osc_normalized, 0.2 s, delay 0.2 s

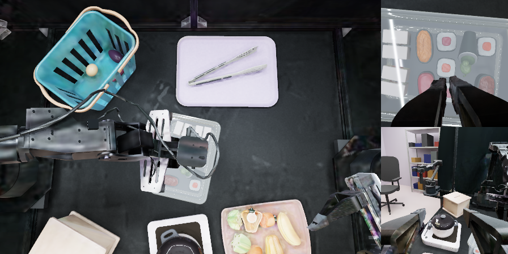R -108 -197 300, -37 93 0, 93 37 3, 55. L 37 28 156, -3 -48 -88, -100 8 -1, 0. Camera -4 -1 707, 18 1 -98, 1 -100 -1

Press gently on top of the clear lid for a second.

[0.000, 0.000, 0.000, 0.000, 0.000, 0.000, -1.00, 0.002, -0.013, -0.083, 0.007, -0.006, -0.001, 1.00]
